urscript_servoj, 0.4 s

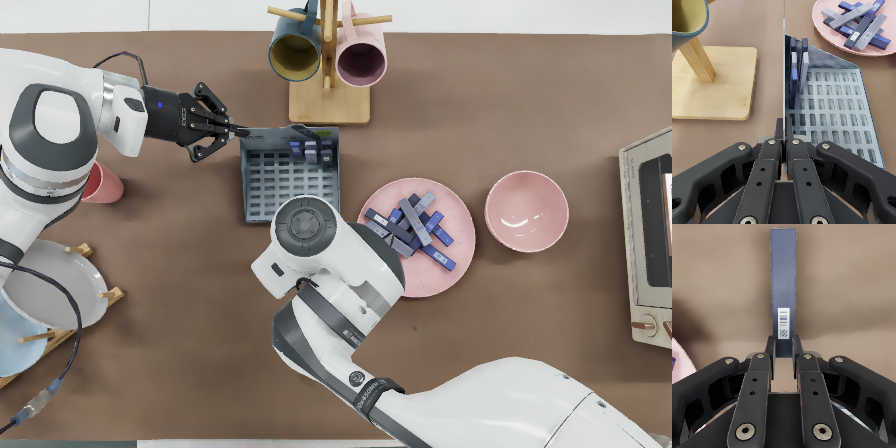R joints 23 28 20 -100 -7 125 -128, 476 39 32, -6 1 -100, 8 100 1, 18. L joints -1 29 -12 -91 -52 116 108, 683 157 132, 1 -77 -63, -100 -1 0, 3. Camera 439 -1 854, 12 0 -99, -1 -100 0
servoj([0.4071, 0.4872, 0.3471, -1.7380, -0.1249, 2.1775, -2.2374]) # right
rq_move(204) # right
servoj([-0.0198, 0.5137, -0.2119, -1.5878, -0.9053, 2.0320, 1.8807]) # left
rq_move(246) # left

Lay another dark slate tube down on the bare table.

servoj([0.4059, 0.5205, 0.3484, -1.7188, -0.1287, 2.1706, -2.2483]) # right
rq_move(254) # right
servoj([-0.0209, 0.5218, -0.2073, -1.5835, -0.8924, 2.0260, 1.8780]) # left
rq_move(255) # left
